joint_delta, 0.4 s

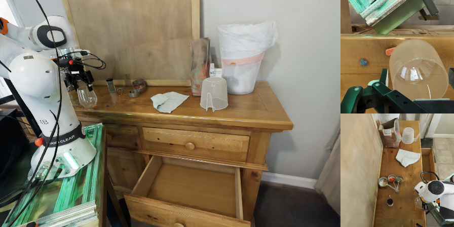R joints 21 -47 68 -156 49 120 -5, 31 360 94, 2 -2 -100, -82 57 -3, 84. Camera 234 -586 355, 23 85 -47, 95 -31 -10

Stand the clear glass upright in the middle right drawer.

R495514507493517524489460
